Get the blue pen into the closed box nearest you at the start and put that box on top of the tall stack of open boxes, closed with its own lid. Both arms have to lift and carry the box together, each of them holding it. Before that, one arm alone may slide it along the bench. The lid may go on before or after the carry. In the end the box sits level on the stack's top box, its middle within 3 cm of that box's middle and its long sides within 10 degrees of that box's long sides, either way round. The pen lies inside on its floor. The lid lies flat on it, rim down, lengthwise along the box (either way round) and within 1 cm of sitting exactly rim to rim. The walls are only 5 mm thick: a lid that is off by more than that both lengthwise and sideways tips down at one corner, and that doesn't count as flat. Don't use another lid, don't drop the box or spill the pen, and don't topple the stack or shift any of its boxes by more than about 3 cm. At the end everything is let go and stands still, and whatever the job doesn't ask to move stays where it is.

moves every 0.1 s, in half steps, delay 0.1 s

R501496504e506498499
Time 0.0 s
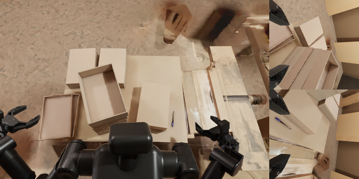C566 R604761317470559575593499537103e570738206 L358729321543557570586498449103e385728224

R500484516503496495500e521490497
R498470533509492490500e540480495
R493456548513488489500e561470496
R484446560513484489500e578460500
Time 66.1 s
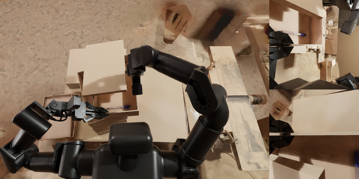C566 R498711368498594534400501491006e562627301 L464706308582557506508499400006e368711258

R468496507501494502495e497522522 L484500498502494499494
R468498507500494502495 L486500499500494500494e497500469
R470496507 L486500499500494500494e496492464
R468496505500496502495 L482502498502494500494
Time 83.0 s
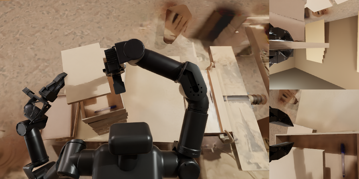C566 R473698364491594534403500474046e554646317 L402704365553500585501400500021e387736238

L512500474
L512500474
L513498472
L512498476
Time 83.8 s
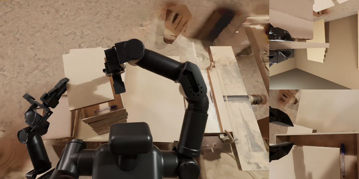C566 R473698364491594534403500474046e554646317 L407705356553500585501400500021e392738231

L512498476
L511498478
L508498483e503492480
L508498485e501492480
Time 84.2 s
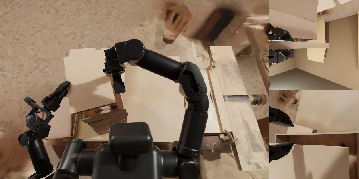C566 R473698364491594534403500474046e554646317 L409705352553500585500400500021e395739227

L508498485
L508496485
L508496485
L507496487
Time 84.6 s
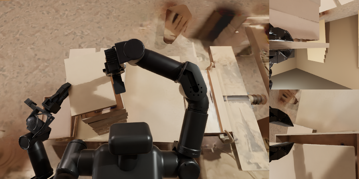C566 R473698364491594534403500474046e554646317 L411705349553501585501400500021e396738224

L505496489
L505496489
L504496491e497490487
L506496491e495488486
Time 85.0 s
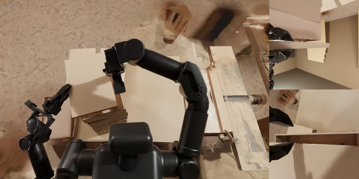C566 R473698364491594534403500474046e554646317 L412705347553500585500400500021e397738221

L506498493
L504498493
L502496492
L504496493
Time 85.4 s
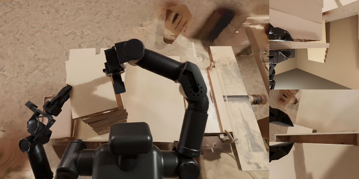C566 R473698364491594534403500474046e554646317 L412706346553501585501400501021e397737219

L506494491
L506494491
L504496491e495488486
L504496491e493488486
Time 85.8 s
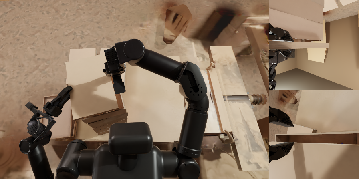C566 R473698364491594534403500474046e554646317 L413705344553500585500400500021e398737218

L504498493
L503496497
L500496500
L500496500
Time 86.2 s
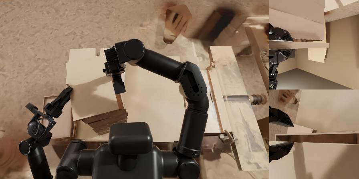C566 R473698364491594534403500474046e554646317 L414705343553500585501400500021e398735216

L500496500
L500496500
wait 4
L500502500
L500504502
L500508502
L500508502499500498490
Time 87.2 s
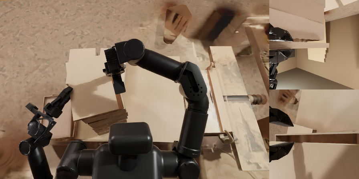C566 R473698364491594534403500474046e554646317 L414706344553500585500400500021e398735216

L500508502
L498508501
L498508501e493492494
L500508500e493492494
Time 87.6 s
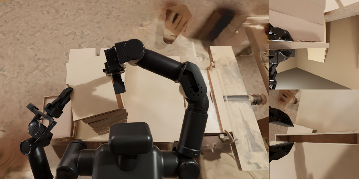C566 R473698364491594534403500474046e554646317 L413707344553499585499400500021e398735216

L500512500
L500510500
L502508500
L502504500
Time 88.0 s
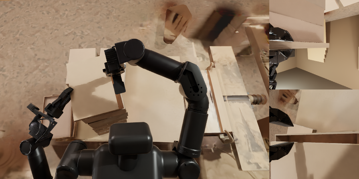C566 R473698364491594534403500474046e554646317 L413708344553500585499400500021e398735215

hold
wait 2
L500502500500500500517
L500502500500500500517
L500502500500500500514
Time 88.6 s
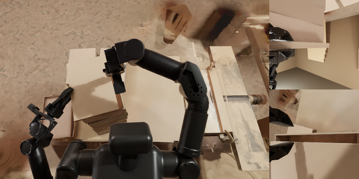C566 R473698364491594534403500474046e554646317 L413708344553499585499400500030e398735215

L500504500500500502506
hold
hold
hold
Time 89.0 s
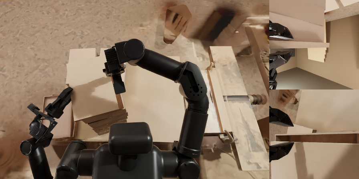C566 R473698364491594534403500474046e554646317 L414708344553500585499400500036e398735216

hold
L490500498
L482500496
L481500495
L484500496
L486500497
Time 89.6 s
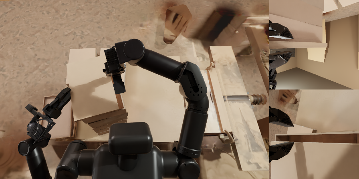C566 R473698364491594534403500474046e554646317 L411709343553500585499400500036e397734216

L487500495
L487500495e485484492
L488500497e485482492
L490504498
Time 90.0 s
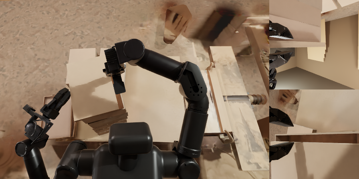C566 R473698364491594534403500474046e554646317 L408708342553499585499400500036e396733215

L493502496
L493500496
L492498498
L492498498
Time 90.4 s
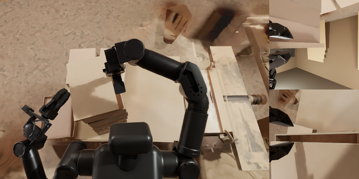C566 R473698364491594534403500474046e554646317 L406709342553500585499400500036e394731214

L495500497
L495500497e487482493
L496498499e486482490
L499504498498500500463
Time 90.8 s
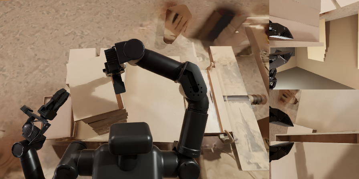C566 R473698364491594534403500474046e554646317 L405708341553499585499400499036e393730214

L501500496498500500463
L503498495500500500474
L505498495500500500493
L505498495
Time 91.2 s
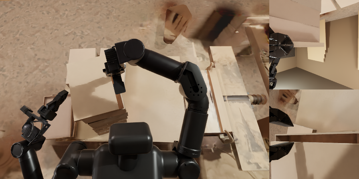C566 R473698364491594534403500474046e554646317 L406708341553499585499400500000e393728212

L503498497e496488491
Le494488492
hold
hold
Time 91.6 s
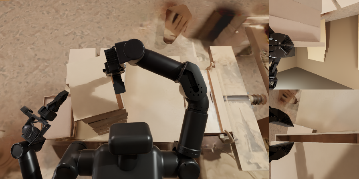C566 R473698364491594534403500474046e554646317 L406708340553499585499400500000e393727211

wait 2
L508500502
L516500504
L519500505
L516500504
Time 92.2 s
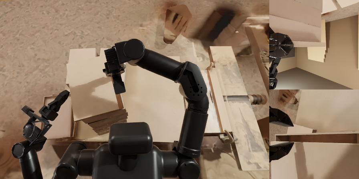C566 R473698364491594534403500474046e554646317 L408708341553500585499400500000e393727211

L514498503
L516500504
L514500503e497494495
L512500501e495492495
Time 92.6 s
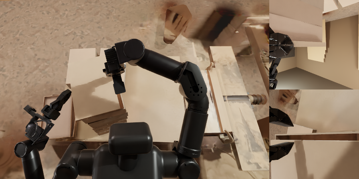C566 R473698364491594534403500474046e554646317 L410708342553499585499400500000e394728211

L512502501
L512502501
L510500500
L510500500
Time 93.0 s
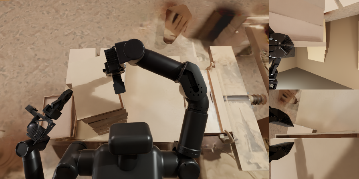C566 R473698364491594534403500474046e554646317 L412707342553500585499400500000e393727211

L510502502
L510502502
L510500502
L510500500
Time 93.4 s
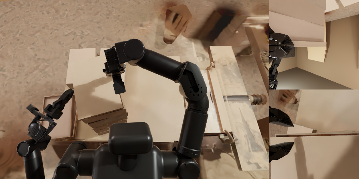C566 R473698364491594534403500474046e554646317 L414708343553500585499400500000e394728211

L510500500
L510500502
L510500502e497494497
L510502500e497494497
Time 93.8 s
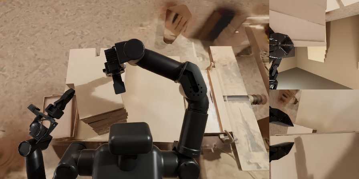C566 R473698364491594534403500474046e554646317 L415707343553499585499400500000e394728211

L508502500
L504502499
hold
hold
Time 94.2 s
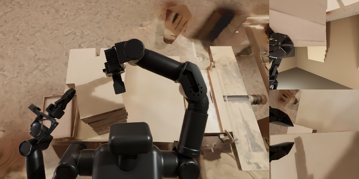C566 R473698364491594534403500474046e554646317 L416707343553499585499400500000e393727210

hold
L481470493500500500515
L460440488500500500515
L447418488500500502540
L449408488500500502536
L470444495499498504525
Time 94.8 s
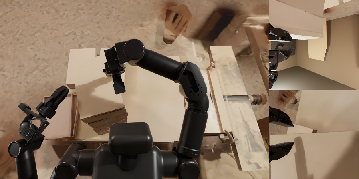C566 R473698364491594534403500474046e554646317 L409694340554499584497400500028e389722210

L488486499499498504510
hold
hold
hold
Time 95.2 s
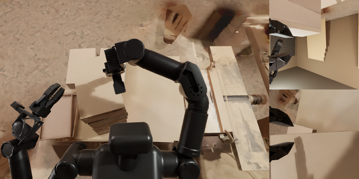C566 R473698364491594534403500474046e554646317 L406690340553500585499400500045e386719211

hold
hold
hold
hold
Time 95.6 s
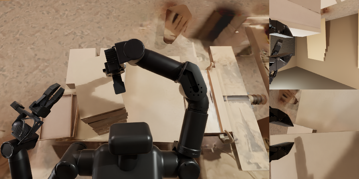C566 R473698364491594534403500474046e554646317 L406690340553500585499400500045e386719211

hold
hold
hold
hold
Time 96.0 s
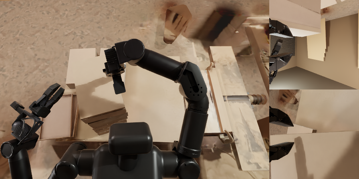C566 R473698364491594534403500474046e554646317 L406690340553500585499400501045e386719211

hold
hold
hold
hold
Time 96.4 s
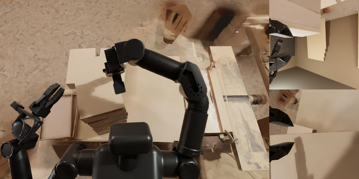C566 R473698364491594534403500474046e554646317 L406690340553500585499400501045e386719211

done
